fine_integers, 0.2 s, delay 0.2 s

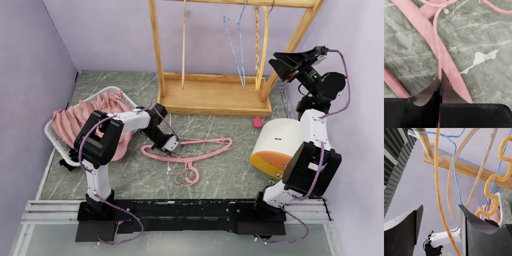R 401 -293 447, 72 65 25, 36 -4 -93, 47. L 241 62 34, -35 -61 -71, -83 55 -6, 3. Camera -186 10 966, 52 -4 -86, 0 -100 4
40144,-29326,44657,-13203,3842,-9401,4750,24083,6213,3438,11207,-21539,5365,252

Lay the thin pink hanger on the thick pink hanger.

40696,-29634,45444,-12758,3973,-10032,4836,22766,7069,2045,11605,-20856,4468,0
